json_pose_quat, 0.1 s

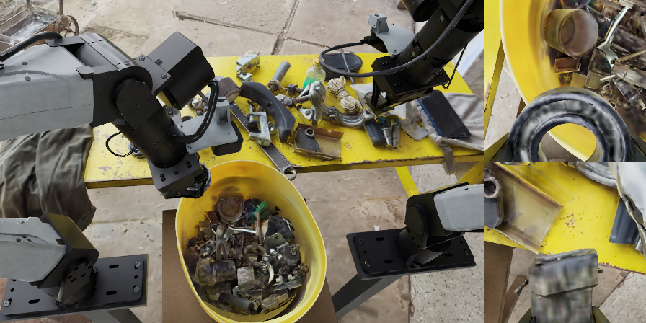R 207 -239 162, 20 5 -98, 22 -97 0, 25. L 120 94 105, 7 -31 -95, -96 -26 2, 54. Camera -174 80 567, 56 -13 -82, -13 -99 6
{"right": {"position": [0.207, -0.239, 0.162], "rotation": [0.012, -0.988, -0.112, -0.104], "gripper": 0.025}, "left": {"position": [0.120, 0.094, 0.105], "rotation": [0.103, 0.786, -0.597, 0.120], "gripper": 0.054}}

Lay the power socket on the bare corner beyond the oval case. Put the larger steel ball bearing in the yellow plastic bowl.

{"right": {"position": [0.235, -0.255, 0.163], "rotation": [0.022, -0.982, -0.142, -0.121], "gripper": 0.000}, "left": {"position": [0.113, 0.089, 0.097], "rotation": [0.088, 0.798, -0.583, 0.122], "gripper": 0.013}}
